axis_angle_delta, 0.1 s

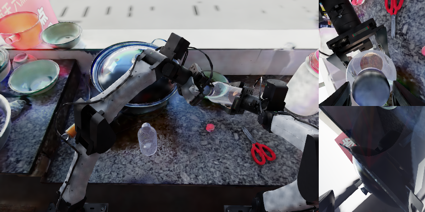R 402 -223 191, 67 68 -29, -61 29 -74, 77. L 359 -138 264, -3 -83 -56, -23 55 -80, 44. Camera -116 9 791, 60 2 -80, 2 -100 -1

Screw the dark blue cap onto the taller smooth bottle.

right position: 0.0 0.1 0.1; rotation: 0.52 -0.16 0.84 0.2; gripper: 6.6
left position: 0.1 -0.1 -0.1; rotation: 0.11 0.15 0.98 0.4; gripper: 2.8
